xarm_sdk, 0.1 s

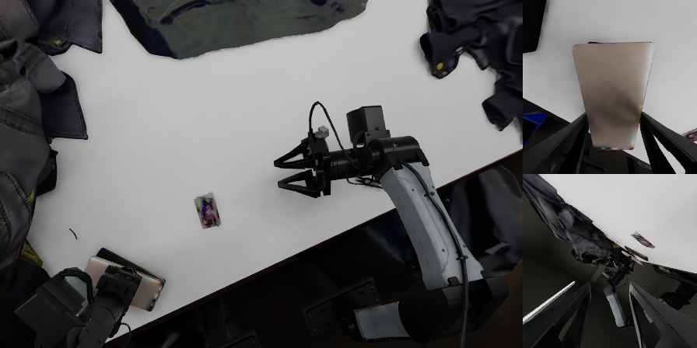R 410 -99 136, 18 95 -26, -82 0 -57, 54. L 290 288 56, -3 -1 -100, 72 -70 -2, 70. Camera 493 36 701, -12 -16 -98, -32 -93 19
right.set_servo_cartesian([409.8, -99.2, 136.2, -114.7, 51.2, -30.2])
right.set_gripper_position(466)
left.set_servo_cartesian([290.3, 287.6, 55.6, -179.0, 1.8, 45.7])
left.set_gripper_position(602)

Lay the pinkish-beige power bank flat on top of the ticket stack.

right.set_servo_cartesian([409.7, -99.0, 136.3, -114.7, 51.3, -30.3])
right.set_gripper_position(475)
left.set_servo_cartesian([301.8, 256.9, 86.6, -179.7, 0.8, 35.1])
left.set_gripper_position(514)
